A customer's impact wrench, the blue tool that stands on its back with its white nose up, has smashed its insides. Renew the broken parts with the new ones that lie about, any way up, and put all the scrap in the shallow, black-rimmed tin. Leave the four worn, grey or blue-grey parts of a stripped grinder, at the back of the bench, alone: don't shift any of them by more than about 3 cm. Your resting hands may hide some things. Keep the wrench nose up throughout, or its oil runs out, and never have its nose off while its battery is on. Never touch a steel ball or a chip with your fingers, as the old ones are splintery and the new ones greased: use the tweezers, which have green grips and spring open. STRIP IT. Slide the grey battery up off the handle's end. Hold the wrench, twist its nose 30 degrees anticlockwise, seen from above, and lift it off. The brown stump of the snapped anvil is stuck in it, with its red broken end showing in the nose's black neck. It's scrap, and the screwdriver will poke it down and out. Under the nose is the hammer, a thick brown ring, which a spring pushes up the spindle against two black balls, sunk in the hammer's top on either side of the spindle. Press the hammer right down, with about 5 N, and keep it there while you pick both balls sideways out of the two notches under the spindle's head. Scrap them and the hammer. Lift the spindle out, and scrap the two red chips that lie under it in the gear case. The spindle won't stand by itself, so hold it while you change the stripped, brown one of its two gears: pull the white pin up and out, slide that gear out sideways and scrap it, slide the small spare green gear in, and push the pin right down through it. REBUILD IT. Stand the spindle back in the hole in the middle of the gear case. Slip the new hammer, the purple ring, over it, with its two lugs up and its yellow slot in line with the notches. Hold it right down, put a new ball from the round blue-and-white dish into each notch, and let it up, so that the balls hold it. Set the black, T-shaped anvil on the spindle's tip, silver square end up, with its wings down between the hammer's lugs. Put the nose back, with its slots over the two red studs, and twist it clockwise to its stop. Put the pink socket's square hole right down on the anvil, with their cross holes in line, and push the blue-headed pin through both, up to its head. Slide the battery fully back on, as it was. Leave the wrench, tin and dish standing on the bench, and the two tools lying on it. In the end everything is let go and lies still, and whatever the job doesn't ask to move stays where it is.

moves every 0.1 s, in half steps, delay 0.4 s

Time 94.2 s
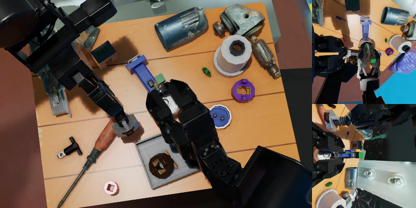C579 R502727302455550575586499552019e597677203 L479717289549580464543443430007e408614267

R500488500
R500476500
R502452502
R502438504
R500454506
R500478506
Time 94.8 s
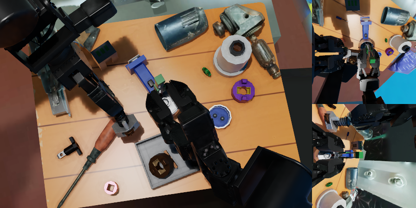C579 R502726301455550574585499552019e597677203 L479717289549580464543443430007e408614267

R502498502
R502496502
R502496502
R502496502
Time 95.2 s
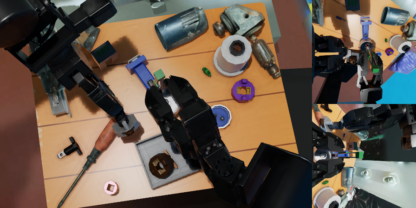C579 R501718301455550574585499552019e598676204 L479717289549580464543443430007e408614267

hold
hold
hold
hold
R515496475500498500490
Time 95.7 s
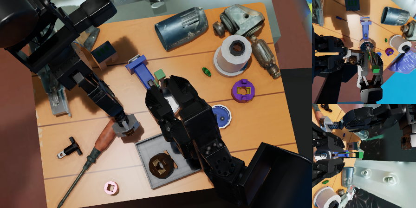C579 R502718301455550574585499552019e599675204 L479717289549580464543443430007e408614267

R528490449500496500490
R528490443498494500490
R525500441
R529512439500494500490
R531522433498494500490
R529528435498494500490
R525532439
